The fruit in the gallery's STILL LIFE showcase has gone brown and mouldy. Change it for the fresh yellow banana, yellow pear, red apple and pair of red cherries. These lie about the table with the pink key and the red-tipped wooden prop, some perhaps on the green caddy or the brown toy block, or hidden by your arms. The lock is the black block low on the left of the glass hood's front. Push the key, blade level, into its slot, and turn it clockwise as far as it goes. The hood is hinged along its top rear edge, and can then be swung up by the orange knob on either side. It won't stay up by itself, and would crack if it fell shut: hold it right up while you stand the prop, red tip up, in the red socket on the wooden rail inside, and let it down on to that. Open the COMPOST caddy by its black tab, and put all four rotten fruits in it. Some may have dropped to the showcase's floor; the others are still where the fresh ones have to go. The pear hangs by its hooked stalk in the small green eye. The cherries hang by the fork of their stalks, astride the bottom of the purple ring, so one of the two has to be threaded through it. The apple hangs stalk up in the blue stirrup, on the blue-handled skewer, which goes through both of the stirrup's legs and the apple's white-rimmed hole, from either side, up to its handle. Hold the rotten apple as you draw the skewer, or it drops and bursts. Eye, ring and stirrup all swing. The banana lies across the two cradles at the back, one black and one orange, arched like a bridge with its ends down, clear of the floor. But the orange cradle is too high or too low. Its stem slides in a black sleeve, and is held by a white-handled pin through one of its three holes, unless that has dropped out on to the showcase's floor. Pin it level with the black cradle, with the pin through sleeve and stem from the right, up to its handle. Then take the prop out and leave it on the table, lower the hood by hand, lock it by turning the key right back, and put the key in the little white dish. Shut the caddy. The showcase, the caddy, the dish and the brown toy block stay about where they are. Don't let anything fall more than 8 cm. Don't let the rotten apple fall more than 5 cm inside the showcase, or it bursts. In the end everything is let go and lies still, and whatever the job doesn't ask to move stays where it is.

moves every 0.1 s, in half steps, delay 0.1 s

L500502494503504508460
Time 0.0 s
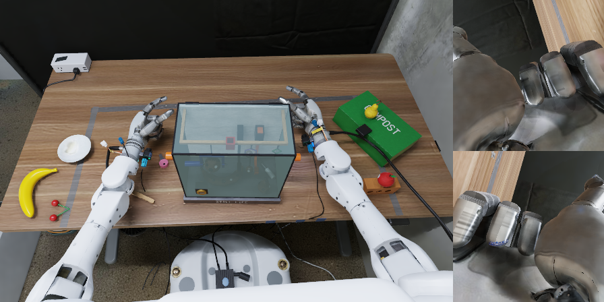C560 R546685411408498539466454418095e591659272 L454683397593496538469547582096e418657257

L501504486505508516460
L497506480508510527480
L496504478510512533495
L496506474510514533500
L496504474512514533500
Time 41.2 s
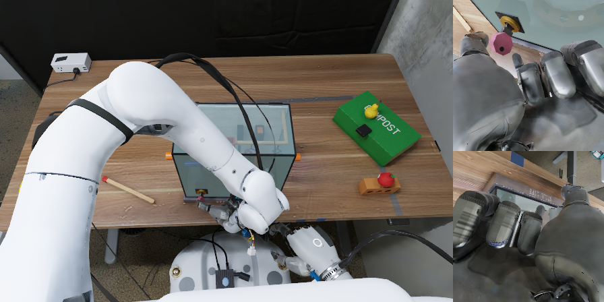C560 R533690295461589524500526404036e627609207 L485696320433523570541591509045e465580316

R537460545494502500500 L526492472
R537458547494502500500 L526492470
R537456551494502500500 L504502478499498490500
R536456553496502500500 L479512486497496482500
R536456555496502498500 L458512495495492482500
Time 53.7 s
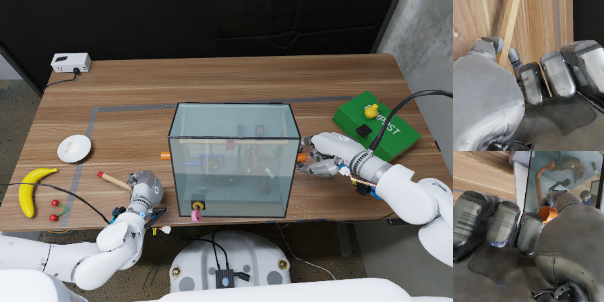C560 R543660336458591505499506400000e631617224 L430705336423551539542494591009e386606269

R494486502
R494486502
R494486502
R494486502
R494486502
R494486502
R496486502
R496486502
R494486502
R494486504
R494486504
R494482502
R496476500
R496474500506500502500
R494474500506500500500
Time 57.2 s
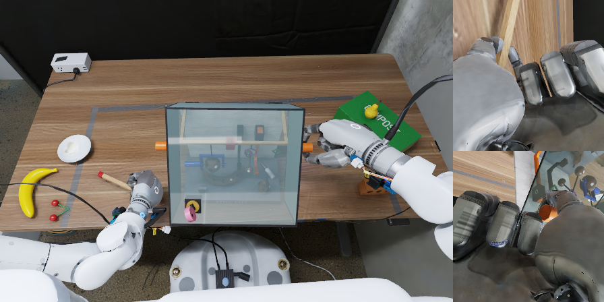C560 R543645335458590511500512401000e630618220 L430705336423551539542494591009e386606269

R495464514510500501500
R495462516512500501500
R495462516512498501500
R495462516510498501500
R497464516510500499500
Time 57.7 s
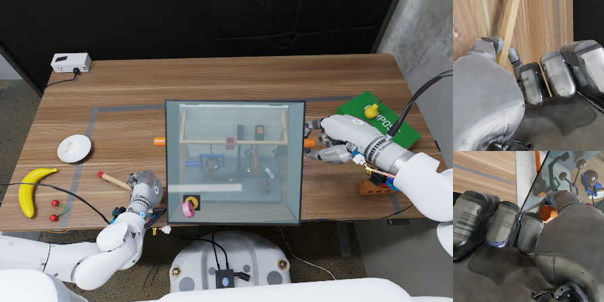C560 R543641336458590513500514401000e630618221 L430705336423551539542494591009e386606269

R497466514510500501500
R495466514510500501500
R497466516510500501500
R497464516510500501500
R497464518508498501500
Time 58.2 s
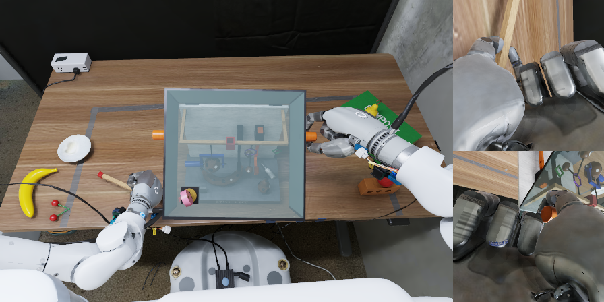C560 R543637338458589516499517401000e630618223 L430705336423551539542494591009e386606269

R497464518508498499500
R497464518510500499500
R497464520510500501500
R497466520510500501500
R497464520510500501500
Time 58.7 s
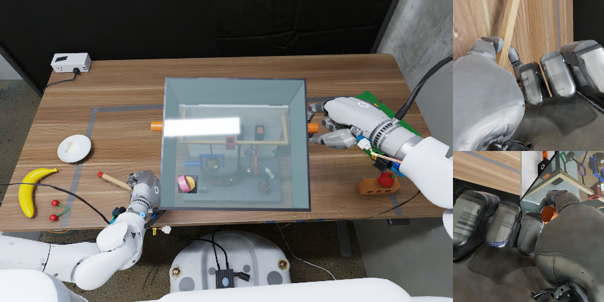C560 R543632341458589518500520402000e631618227 L430705336423551539542494591009e386606269

R497464520510500501500
R496464522510500501500
R498464524510498501500
R498464524510498501500
R498464524510500501500
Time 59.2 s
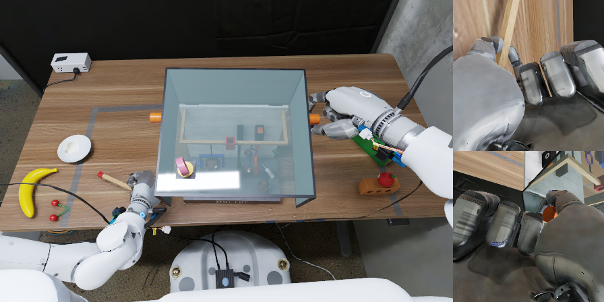C560 R543628344458588520500522402000e632617231 L430705336423551539542494591009e386606269

R498466524510500501500
R498468524510500501500
R498470524508500501500
R498472524508500501500
R498472526508500501500
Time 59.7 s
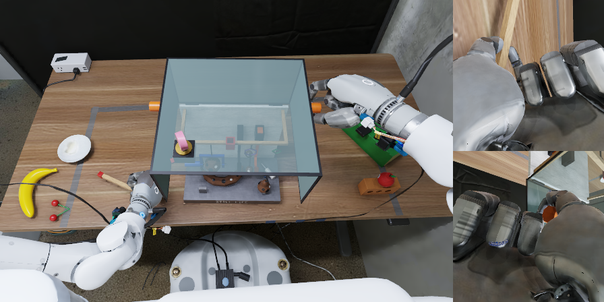C560 R543623349458588523500526403000e633615236 L430705336423551539542494591009e386606269

R498474526508500501500
R498476526508500501500
R500476526508500501500
R500478526508500501500
R500478526508502501500
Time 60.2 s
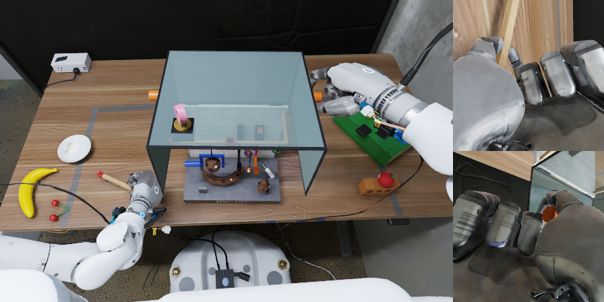C560 R543620354458587526500529404000e634613240 L430705336423551539542494591009e386606269

R500480526506502500500
R500480528506500500500
R502482526506500500500
R500486522506500498500
R501488520
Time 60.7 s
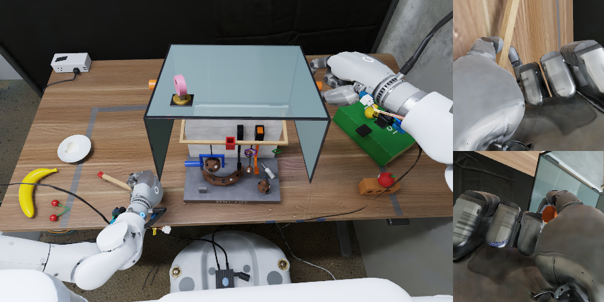C560 R542617359458586529500532405000e634611244 L430705336423551539542494591009e386606269

R501488520e499506516
R501490520504502500500e497510514
R503488520
R507490517
R507492513
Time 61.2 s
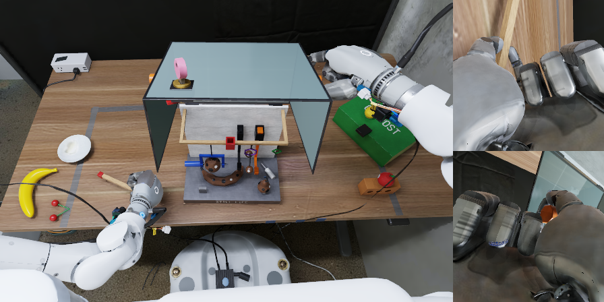C560 R542616361458586530501533406000e634611247 L430705336423551539542494591009e386606269

R507494511
R507494511
R507494509
R507494509
R505494508
R505494508
R505494508
R505494508
R505494508
R506494506
R506494506
R506494506
R506494506
R506496506
R506496504
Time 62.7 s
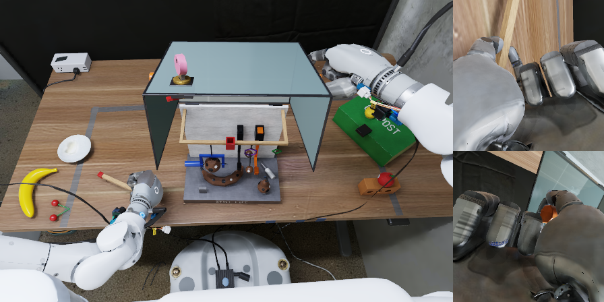C560 R542616362458586530501533406000e634611247 L430705336423551539542494591009e386606269

R506496504
R504496504
R504498504
R504498502
R504498502
R504498502
R504498502
R504498502
R504498502
R504498502
R504498502 L506494500492496495494
R504498502 L514490501485490491494
R504498502 L523476510481486487494
R504498502 L527470514477482482494
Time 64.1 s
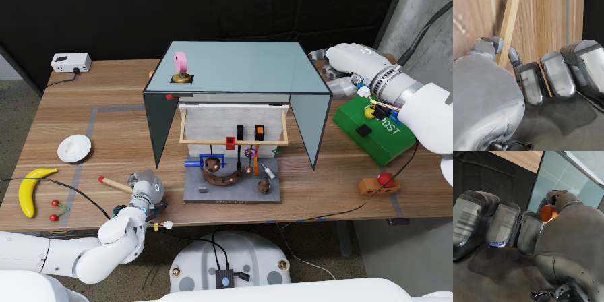C560 R542616362458586530501534406000e634610248 L431706334424557529537501593009e386604270

R504498502 L527466516477482480494
R504498502 L525464516477482482494
R504498502 L521466512477480482494e503458518
R504498502 L521466512477482482494e503458516
R504498502 L521464514477484482494
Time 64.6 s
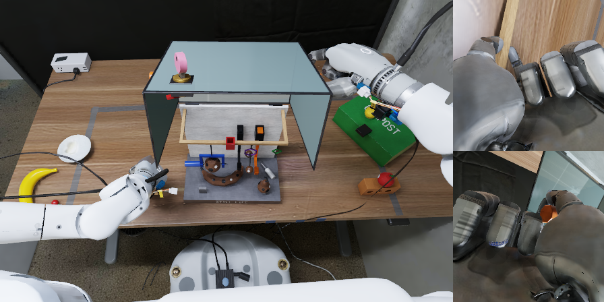C560 R542616362458586530501534406000e634610248 L436701333432573498521522595009e386595273

R504498502 L519462515479482480494
R504498502 L511470509477480480494
R504498502 L510474507477480482494
R504498502 L510474505477482482494
R504498502 L512474501477482480494
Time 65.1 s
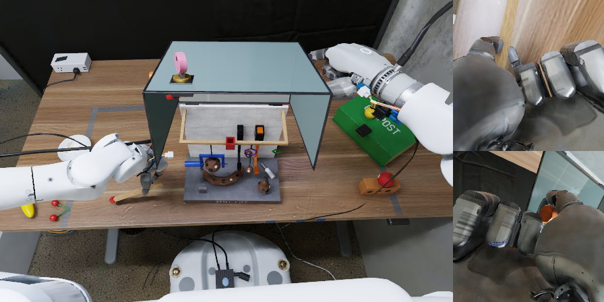C560 R542616362458586530501534406000e634610248 L442694333450580467510543590009e386588275

R504498502 L512474501477480480494
R504498502 L510476501475480480494
R504498502 L512476497475480480494
R504498502 L514474497477480480494
R504498502 L517474493477480480494
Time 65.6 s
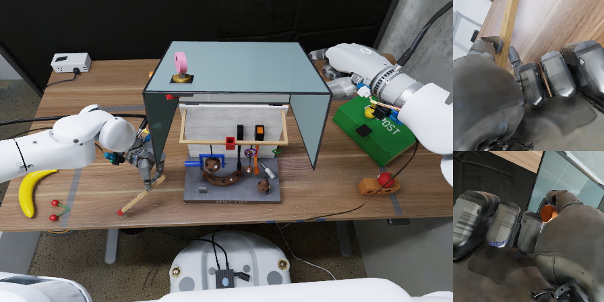C560 R542616362458586530501534406000e634610248 L446687331474577442505561579009e386586276

R504498502 L519476491475480478494e505488510
R504498502 L521476489475482478494e505490512
R504498502 L520472497477482480494
R504498502 L522470498477480480494
R504498502 L521476489475480480494
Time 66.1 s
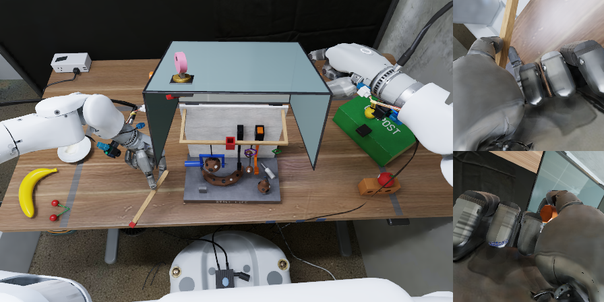C560 R542616362458586530501534406000e634610248 L452681328497566425506575566009e387584278

R504498502 L523478486475480478494
R504498502 L523480488475480478494
R504498502 L521480485475480478494
R504498502 L521480485475480478494
R504498502 L521480485473480478494
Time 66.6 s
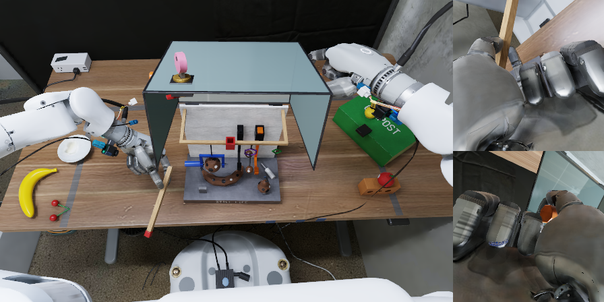C560 R542616362458586530501534406000e634610248 L460673325526543414513587547009e387587278

R504498502 L519480485473480478494
R504498502 L519482485475480478494
R504498502 L519480485475480478494
R504498502 L519480487473480478494
R504498502 L519480487473480478494
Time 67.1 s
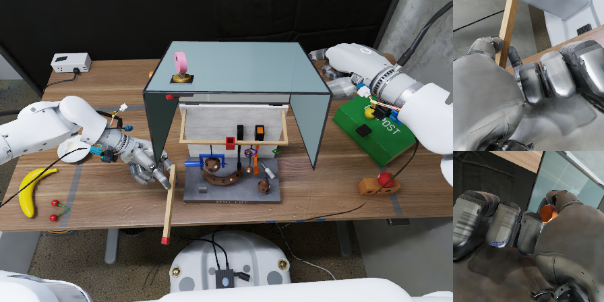C560 R542616362458586530501534406000e634610248 L466666322547515413525592530009e387590276

R504498502 L519482487473480478494
R504498502 L517482487473480478494
R504498502 L517482487473482478494
R504498502 L517482487473482478494
R504498502 L517482489471482478494
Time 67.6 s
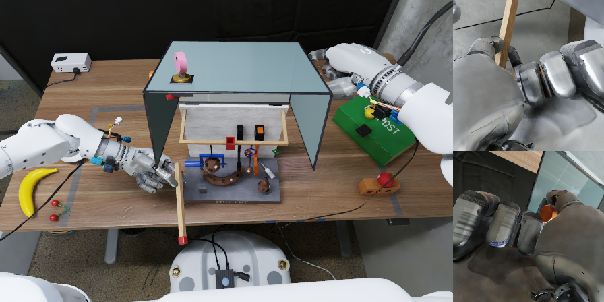C560 R542616362458586530501534406000e634610248 L471660320560488421539591516009e386594274

R504498502 L517482489471482478494
R504498502 L519482491471482478494
R504498502 L521482491471482478494
R504498502 L523482492471482480494
R504498502 L523482492471484478494e499506492
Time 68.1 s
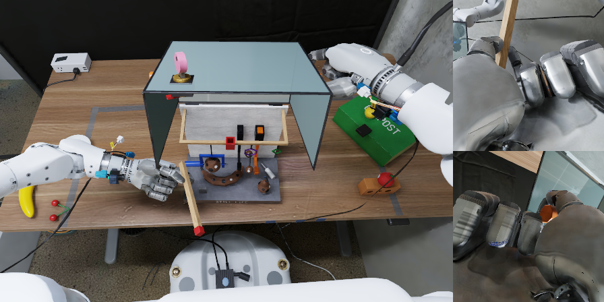C560 R542616362458586530501534406000e634610248 L476653319566458438555583502009e385598272

R504498502 L521480493471484478494e498508494
R504498502 L522476498473484478494
R504498502 L526472502473484478494
R504498502 L524482498471484478494
R504498502 L524482498471486478494
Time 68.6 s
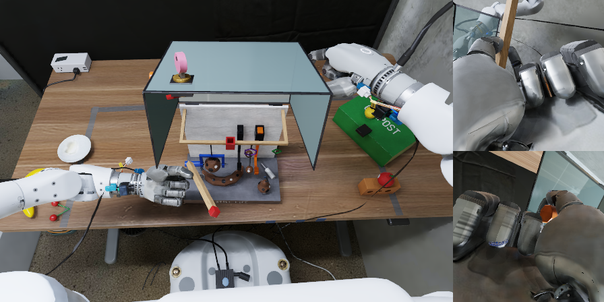C560 R542616362458586530501534406000e634610248 L482646320563432462571570493009e385600270

R504498502 L524482500471486478494
R504498502 L524480502469486478494
R504498502 L526480500470486476494
R504498502 L526480502472486476494
R504498502 L528482502471488478494
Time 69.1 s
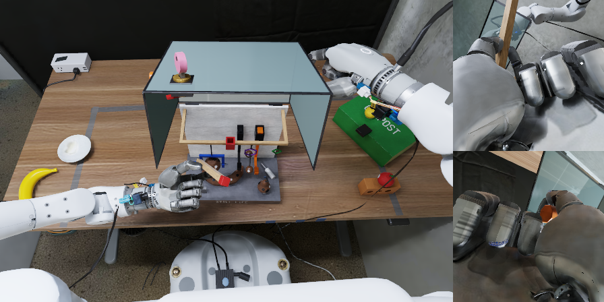C560 R542616362458586530501534406000e634610248 L489639323548413493587549489009e385604269

R504498502 L528482504469488478494e507512513
R504498502 L528482504470488476494e509512515
R504498502 L530474506474490476494
R504498502 L530472508472490476494
R504498502 L530480506470490476494
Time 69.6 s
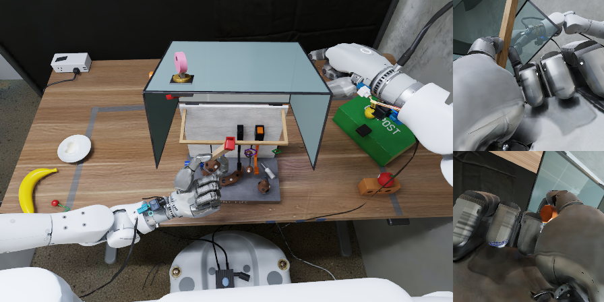C560 R542616362458586530501534406000e634610248 L494634326530407518595529490009e387607271

R504498502 L530480508472490476494
R504498502 L530478508470490476494
R504498502 L530478508470492476494
R504498502 L527482518475494478494
R504498502 L520486527481494483494
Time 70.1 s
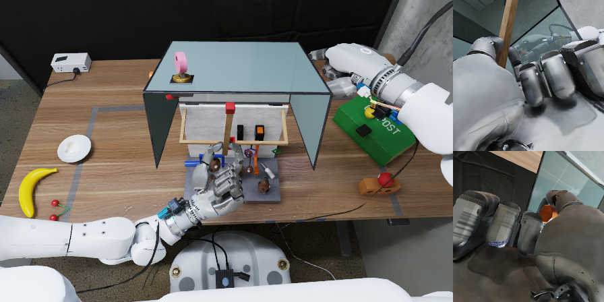C560 R542616362458586530501534406000e634610248 L500628331506412546600505496009e390612275

R504498502 L515492521489498489494
R504498502 L509496517496500496494
R504498502 L505502520
R504498502 L502502522
R504498502 L501500518e500506496
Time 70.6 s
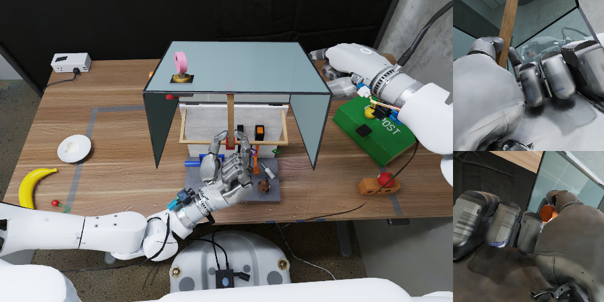C560 R542616362458586530501534406000e634610248 L502627337501414551600500498009e392614278

R504498502 L501498516e499508492
R504498502 L497508514
R504498502 L497510512
R504498502 L499504514
R504498502 L501502508
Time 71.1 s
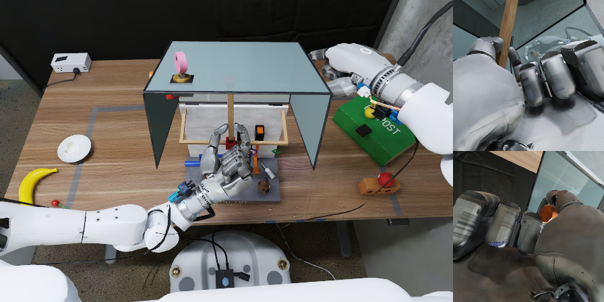C560 R542616362458586530501534406000e634610248 L502627341501414550600500498009e393615278

R504498502
R504498502
R504498502
R504498502
R504498502
R504498502
R504498502
R504498502
R504498502
R504498502
R504498502
R504498502
R504498502
R504498502 L500504500498502502494
R504498502 L500508500498506504494
R504498502 L496510502500506504494
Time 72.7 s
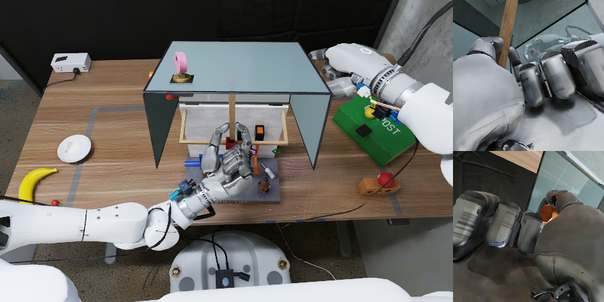C560 R542616362458586530501534406000e634610248 L503628341503414551600501495009e393615279

R504498502 L494510504500504504494
R504498502 L496512502
R504498502 L496514502
R504498502 L498512500
R504498502 L502514496e501514490
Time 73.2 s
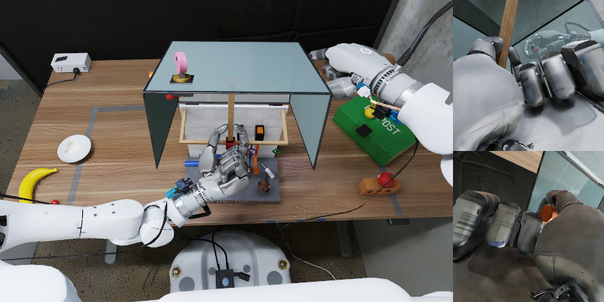C560 R542616362458586530501534406000e634610248 L502630342506414551600503493009e392614278

R504498502 L502516496e501516490
R504498502 L498520496
R504498502 L498512496
R504498502 L500502496
R504498502
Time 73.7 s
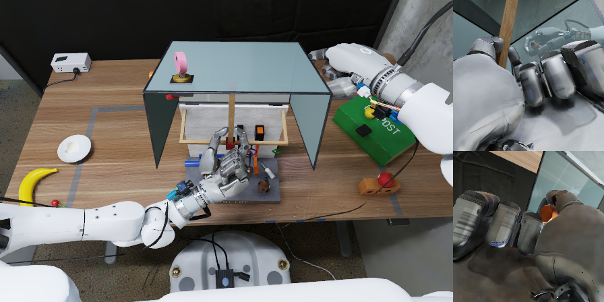C560 R542616362458586530501534406000e634610248 L502632342506414551600503493009e393616278

R504498502
R504498502
R504498502
R504498502
R504498502
R504498502
R504498502
R504498502
R504498502
R504498502
R504498502 L500506500
R504498502 L500512500
R504498502 L500514500
R504498502 L500518500
R504498502 L500518500
R504498502 L502516500
